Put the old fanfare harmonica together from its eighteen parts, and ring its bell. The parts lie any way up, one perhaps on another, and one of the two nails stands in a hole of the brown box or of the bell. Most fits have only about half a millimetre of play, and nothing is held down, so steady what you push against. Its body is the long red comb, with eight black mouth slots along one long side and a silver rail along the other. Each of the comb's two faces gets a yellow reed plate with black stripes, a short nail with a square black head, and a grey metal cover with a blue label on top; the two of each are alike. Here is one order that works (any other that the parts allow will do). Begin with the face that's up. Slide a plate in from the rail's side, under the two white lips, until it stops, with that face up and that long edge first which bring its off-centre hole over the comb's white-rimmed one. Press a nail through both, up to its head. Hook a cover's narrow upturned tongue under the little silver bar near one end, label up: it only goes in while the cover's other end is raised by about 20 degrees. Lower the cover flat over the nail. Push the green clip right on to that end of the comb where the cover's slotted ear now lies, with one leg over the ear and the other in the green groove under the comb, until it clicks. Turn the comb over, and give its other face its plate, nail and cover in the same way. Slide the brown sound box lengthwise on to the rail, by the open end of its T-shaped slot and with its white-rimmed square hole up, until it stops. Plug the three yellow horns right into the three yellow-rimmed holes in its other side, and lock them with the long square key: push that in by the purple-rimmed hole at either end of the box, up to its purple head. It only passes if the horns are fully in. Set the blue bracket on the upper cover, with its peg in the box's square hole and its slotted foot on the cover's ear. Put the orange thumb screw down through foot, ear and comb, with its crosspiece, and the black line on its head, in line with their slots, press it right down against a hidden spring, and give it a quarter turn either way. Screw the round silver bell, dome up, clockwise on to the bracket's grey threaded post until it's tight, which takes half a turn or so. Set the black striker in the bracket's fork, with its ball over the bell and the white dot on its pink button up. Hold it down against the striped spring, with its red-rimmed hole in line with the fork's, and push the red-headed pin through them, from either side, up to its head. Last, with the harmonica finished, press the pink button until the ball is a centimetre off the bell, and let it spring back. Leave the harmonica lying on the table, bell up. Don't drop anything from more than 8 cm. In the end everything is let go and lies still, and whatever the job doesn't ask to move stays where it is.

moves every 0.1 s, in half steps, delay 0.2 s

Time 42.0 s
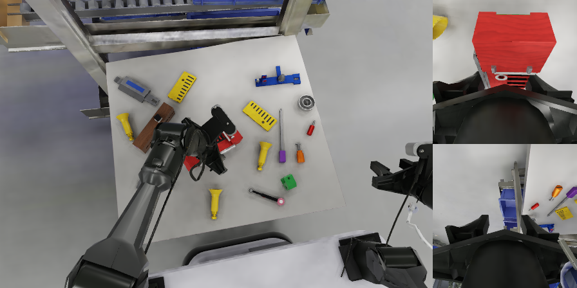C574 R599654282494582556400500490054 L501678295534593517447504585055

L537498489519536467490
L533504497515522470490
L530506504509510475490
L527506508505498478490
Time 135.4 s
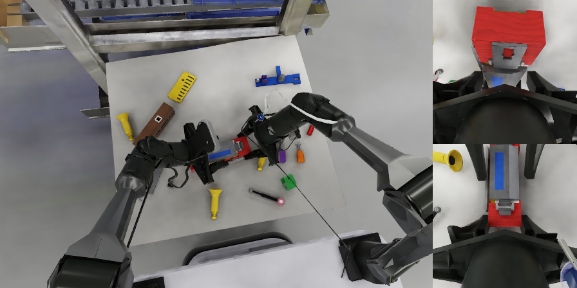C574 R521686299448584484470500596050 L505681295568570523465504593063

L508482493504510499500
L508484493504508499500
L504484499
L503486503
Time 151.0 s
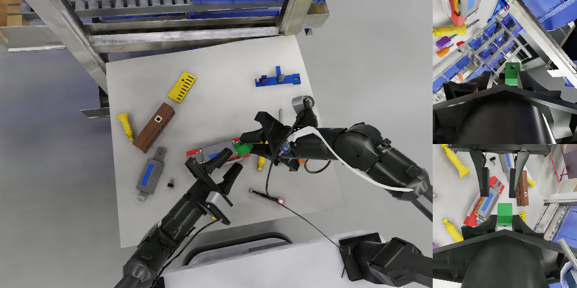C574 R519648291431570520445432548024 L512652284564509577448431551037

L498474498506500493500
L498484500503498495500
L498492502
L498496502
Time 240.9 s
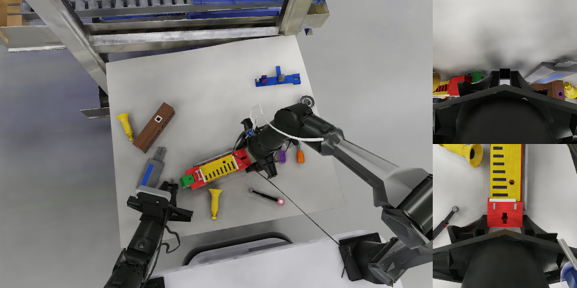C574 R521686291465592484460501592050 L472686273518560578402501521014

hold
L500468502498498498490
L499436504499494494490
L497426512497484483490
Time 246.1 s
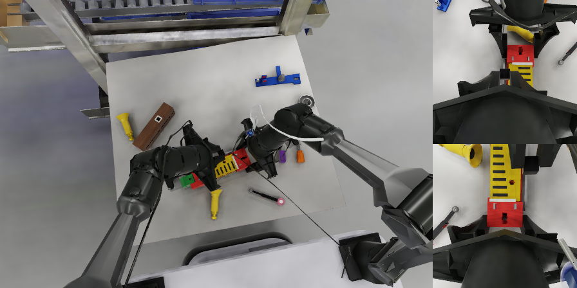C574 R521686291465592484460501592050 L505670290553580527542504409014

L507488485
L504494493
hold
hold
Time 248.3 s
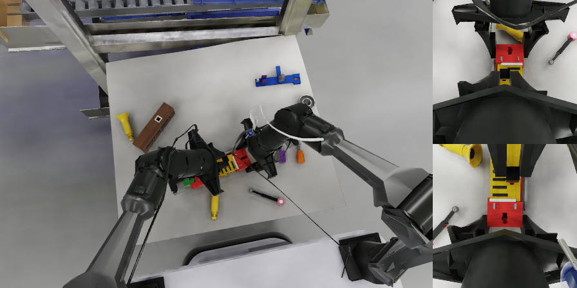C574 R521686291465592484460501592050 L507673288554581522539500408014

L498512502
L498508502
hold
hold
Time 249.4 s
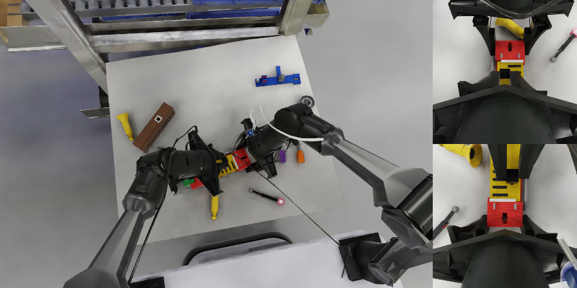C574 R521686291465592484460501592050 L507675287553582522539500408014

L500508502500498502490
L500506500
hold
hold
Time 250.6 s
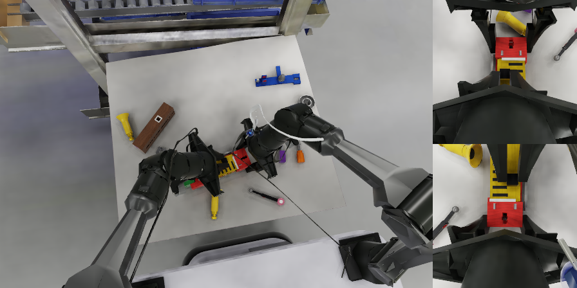C574 R521686291465592484460501592050 L507678288552582523540501408014

L503496503499502496514
L507492508500502492509
L509492506500500492506
L511488506502500492500
L507488506
L505490505
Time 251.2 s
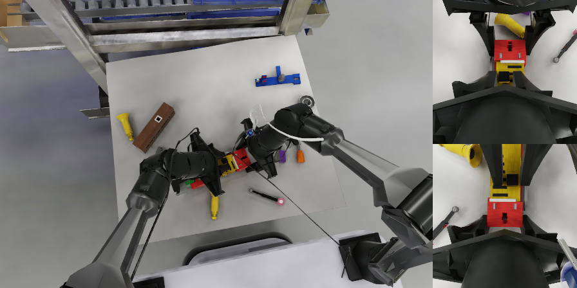C574 R521686291465592484460501592050 L508678288555580523539500408022

L501492506
L501492506
L501492506
L501494504
L501494504
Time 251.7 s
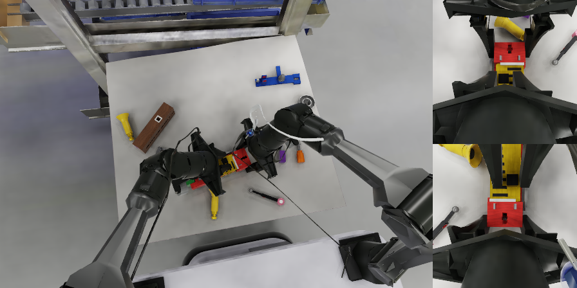C574 R521686291465592484460501592050 L509678288556580523539499408022

L500496502
hold
hold
L498500500500500500478
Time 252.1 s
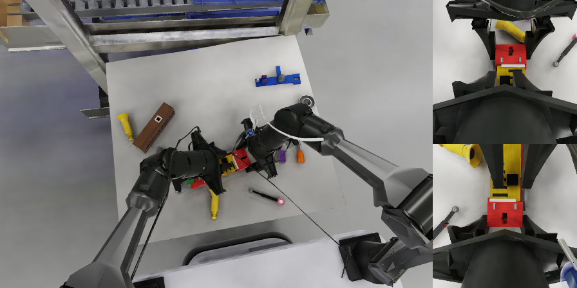C574 R521686291465592484460501592050 L509677289556579524539500408022

L500500500500500500478
L500500500500500500487
L500500500500500500487
L500500500500500500487
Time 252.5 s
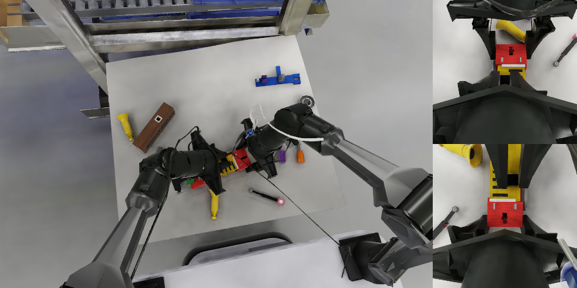C574 R521686291465592484460501592050 L509677289556579524539500408014

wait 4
L501504496
L501510494498500502490
L501512494
L501516494
L501518494
L501518496
L500518500498500500490
L498518498
L500516498
L501514496
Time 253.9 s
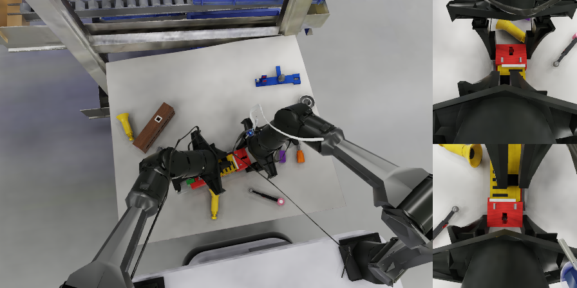C574 R521686291465592484461501592050 L509677289557579523539499408014

L499514496
L499512496
L499510496
L499510496
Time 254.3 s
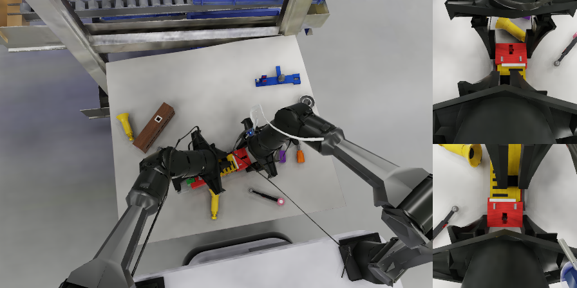C574 R521686291465592484461501592050 L509678289557579523538499408014

L499510496
L498510498
L498508498
L498508498
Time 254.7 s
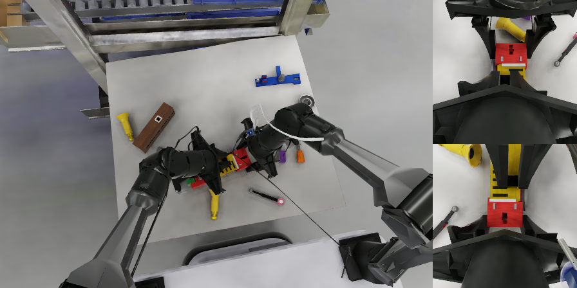C574 R521686291465592484461501592050 L509678289557579523539499408014

L498508498
L498508498
L498508498
L498508498
L498508498
L498508498
L498508498
L498508498
L498504498500500502514
L498500498500500502509
L498500498500500502506
L500496498
L501496496
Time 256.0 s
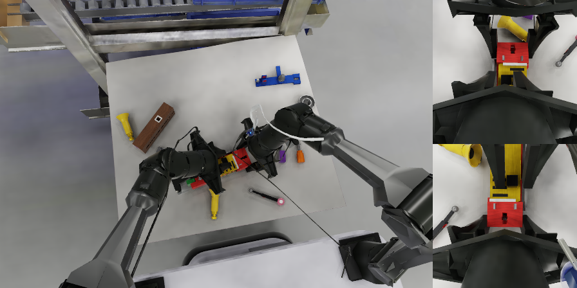C574 R521686291465592484461501592050 L509678289557579524541499409023

L501496496
L501496496
L501496496
L500496498
hold
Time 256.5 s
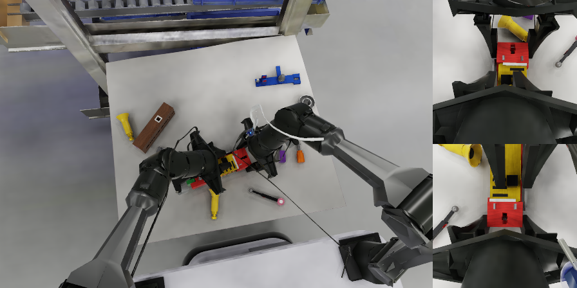C574 R521686291465592484461501592050 L509678289557579524541499409022

hold
hold
hold
hold
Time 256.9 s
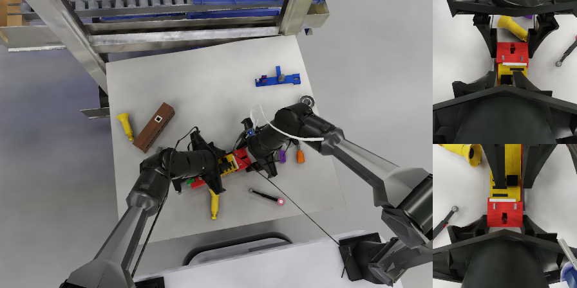C574 R521686291465592484461501592050 L509678289556579524540499408022

R500500500500500500520
R500500500500500500520
R500500500500500500517
hold
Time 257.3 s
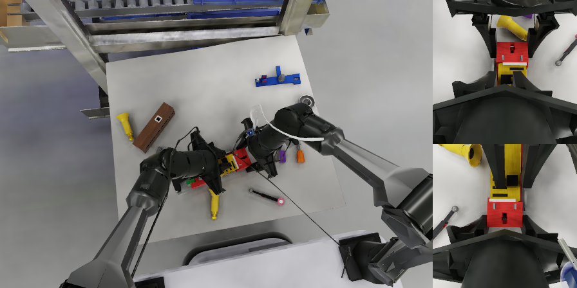C574 R521686291465592484461501592067 L509678289556579524540500408022

hold
hold
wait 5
R502488500 L496490499500500500537
R506476501 L495480497500500500537
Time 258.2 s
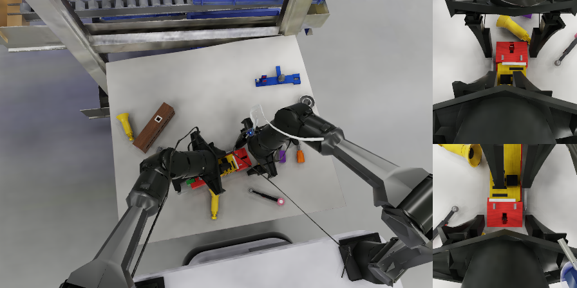C574 R521686291465592484461501592069 L509678289556579524540499408022

R507466504 L487464495500500500523
R509458504 L482448498502496498505
R513450507504498501500 L454448503502484500500
R516446510507496504500 L431456506502474500500
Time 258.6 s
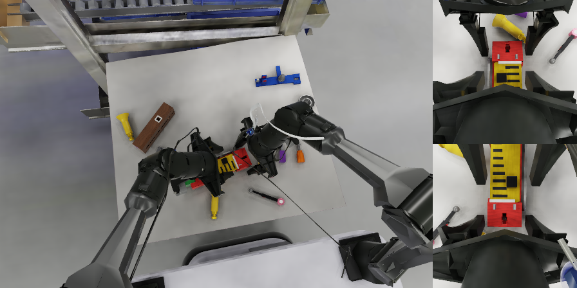C574 R521684291465592483460502592069 L508675287556580522537499407058

R515456507507496504500 L437472507502474500500
R520452512514488503500 L430488503502468502500
R524446520522480505500 L422500500500464502500
R524448520523480505500 L426502501500466502500
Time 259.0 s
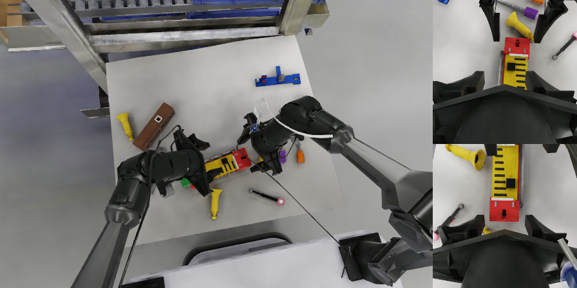C574 R523679292465592485458498591069 L499669287553580529547500412058

R528448522527476506500 L421504504502462500500
R530450523530474504500 L416508502504458501500
R526460520524476503500 L428510503504464501500
R529462518526476502500 L424514500504460501500
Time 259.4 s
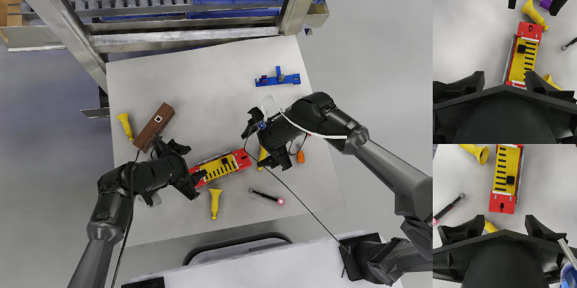C574 R526671295463593493448486584069 L487669285546581537562500422058

R533460519528472502500 L419516497503458503500
R529466518524478501500 L433516500502464500500
R532466521529476500500 L429520497502460500500
R536466522531472498500 L420524491502456500500
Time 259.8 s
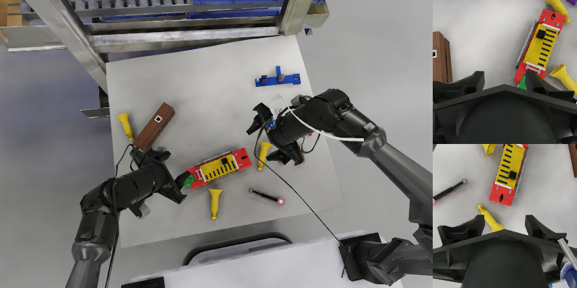C574 R530666297463593499437475573069 L476670283538581545575501434058

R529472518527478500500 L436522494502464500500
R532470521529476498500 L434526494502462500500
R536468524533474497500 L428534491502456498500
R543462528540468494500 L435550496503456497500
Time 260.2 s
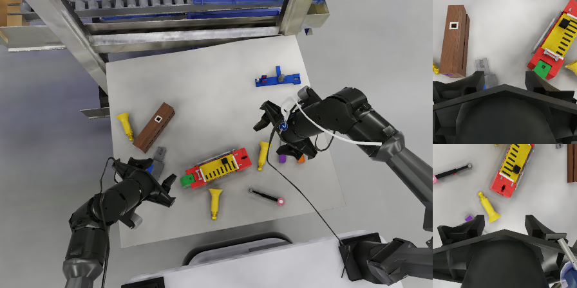C574 R534662298463593505427468561069 L467673280530581551585501448058

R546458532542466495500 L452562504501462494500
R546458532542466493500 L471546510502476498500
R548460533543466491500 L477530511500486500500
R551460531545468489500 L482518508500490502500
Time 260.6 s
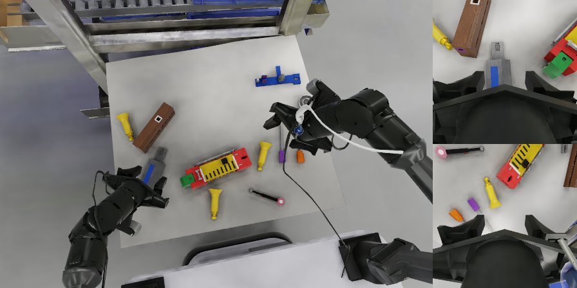C574 R541656300464592514417461540069 L461679279523579557593499463058

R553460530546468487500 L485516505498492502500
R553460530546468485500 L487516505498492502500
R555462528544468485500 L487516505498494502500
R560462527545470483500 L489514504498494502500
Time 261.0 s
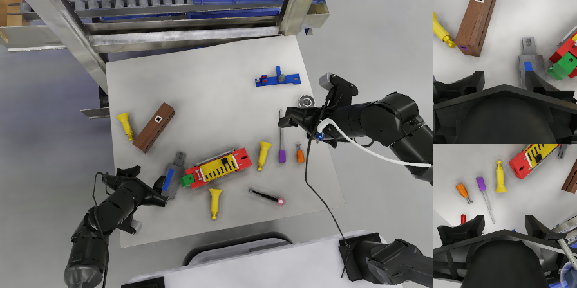C574 R549650301466591524409462516069 L460680280522579558594500465058

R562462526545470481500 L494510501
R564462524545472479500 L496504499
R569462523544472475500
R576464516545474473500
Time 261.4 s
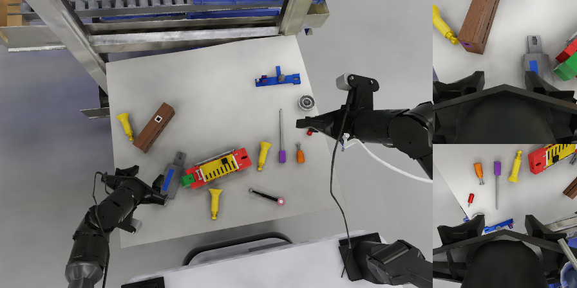C574 R559645301468588535405469492069 L458681280520579557595500467058

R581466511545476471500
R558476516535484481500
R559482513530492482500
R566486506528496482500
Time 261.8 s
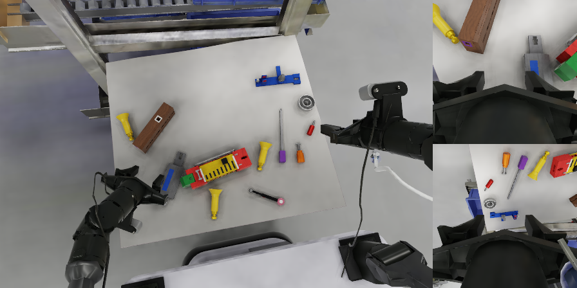C574 R571641299474585546405485474069 L458681280520579557595500468058

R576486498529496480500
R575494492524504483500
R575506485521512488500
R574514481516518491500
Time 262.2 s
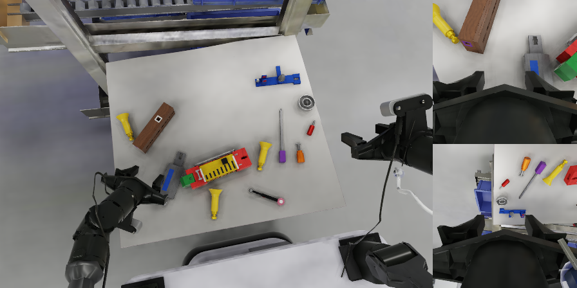C574 R581640294479582553404495471069 L458681280520579557595500468058

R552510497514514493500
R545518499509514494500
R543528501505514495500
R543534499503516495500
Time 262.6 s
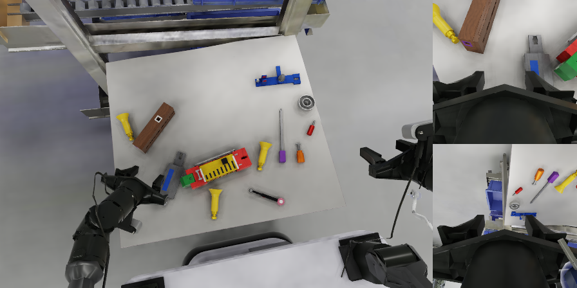C574 R590643287486581557402498478069 L458681280520580557595500468058

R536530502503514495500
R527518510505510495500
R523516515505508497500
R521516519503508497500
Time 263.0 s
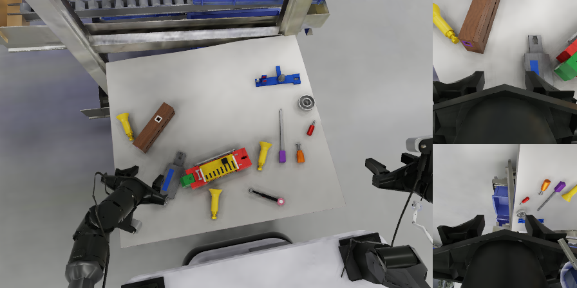C574 R595648282490582556401499484069 L458681280520580557595500468058

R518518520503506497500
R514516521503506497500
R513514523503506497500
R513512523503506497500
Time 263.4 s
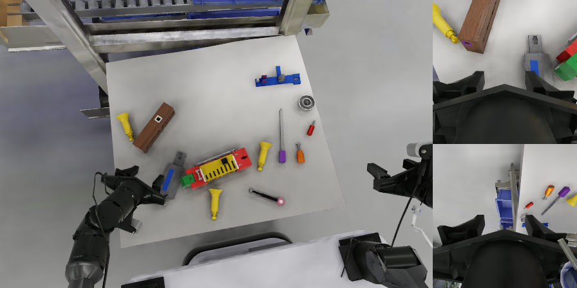C574 R597652280492584554401499487069 L458681280520580557595500468058

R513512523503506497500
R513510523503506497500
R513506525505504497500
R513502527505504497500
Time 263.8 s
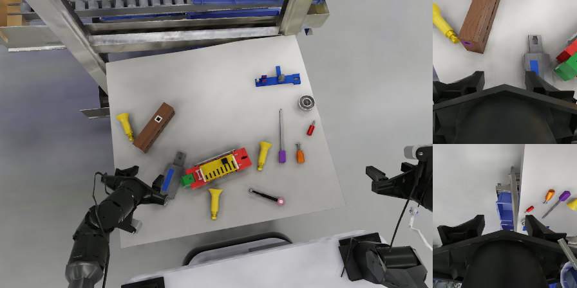C574 R597654279493585553401499488069 L458681280520580557595500468058

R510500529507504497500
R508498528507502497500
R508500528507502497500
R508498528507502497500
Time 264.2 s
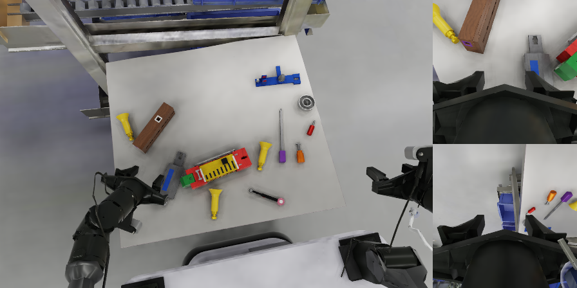C574 R598654279493585553401499490069 L458681280520580557595500468058

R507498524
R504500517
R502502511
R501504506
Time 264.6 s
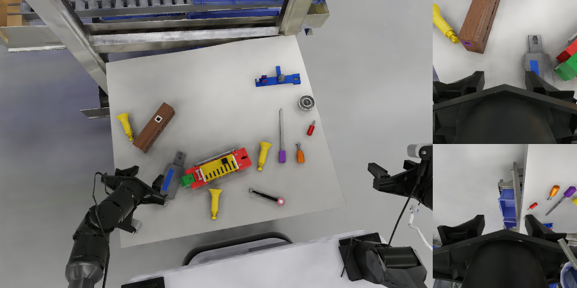C574 R599653282494582557400500490069 L458681280520580557595500468058

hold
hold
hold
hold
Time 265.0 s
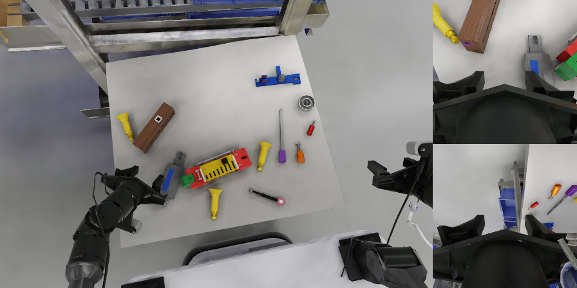C574 R599653283494582556400500490069 L458681280520580557595500468058

L504486499501510504500
L506472499502518511500
L511470498504530517500
L512472501507536524500
L514480503509542526500
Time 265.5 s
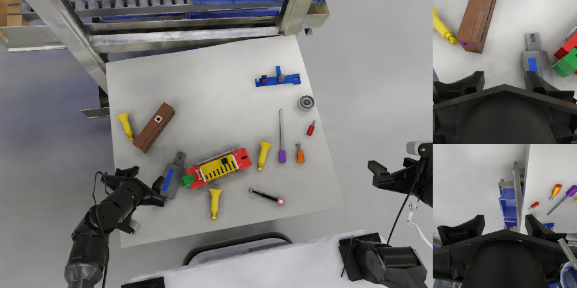C574 R599653283495582556400500491069 L459680279521581555592503461058

L516482503508544528500
L516484503508546528500
L516486501508546528500
L514486501508546528500
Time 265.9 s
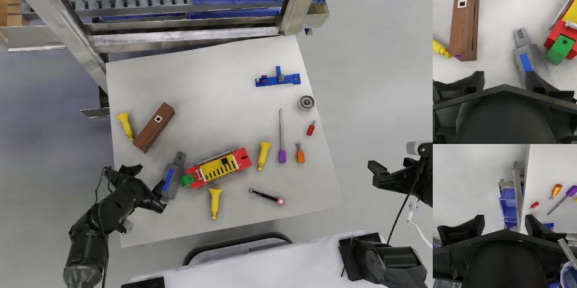C574 R599653283495582556400500491069 L461678278522583552580515442058

L514486503510546529500
L514486503511546527500
L512488503511546527500
L512488503511548527500
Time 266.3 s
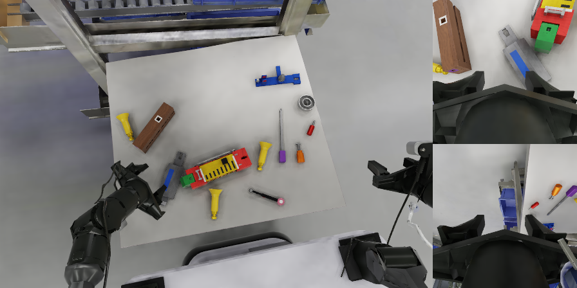C574 R599653283495582556400500491069 L463678277523584548561526425058

L512488503510548529500
L512488503510548529500
L512490503511548527500
L510490502511548527500
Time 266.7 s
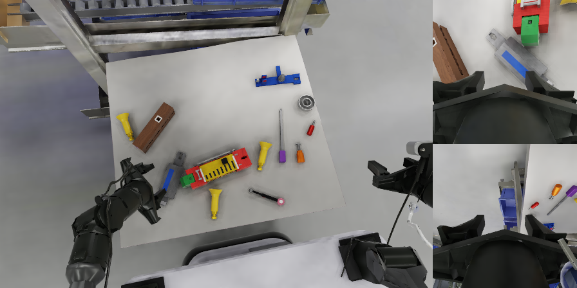C574 R599653283495582556400500491069 L465678275524586545536535414058

L510490502511548527500
L510490502511548527500
L508490502511548527500
L507490504511548527500
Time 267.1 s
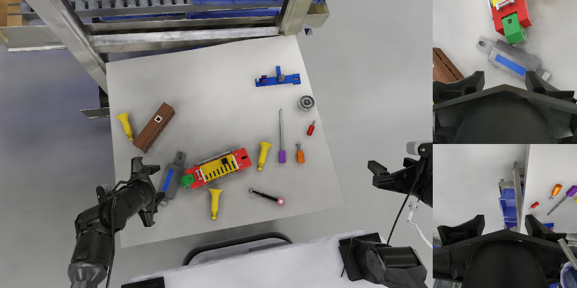C574 R599653283495582556400500491069 L467678274524588542509541409059

L507490504511548527500
L507492504511548527500
L505492503511548527500
L505492503509548526500
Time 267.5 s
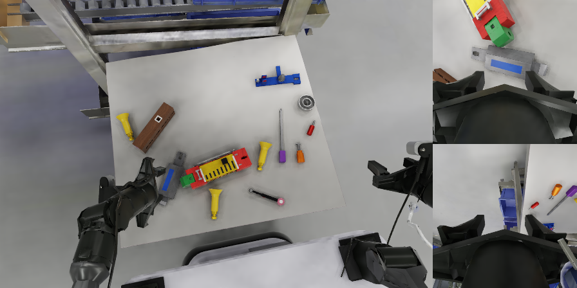C574 R599653283495582556400500491069 L468678273523590538481543412059

L505492503509550524500
L505494503509550524500
L505496503509550524500
L505496505509550524500
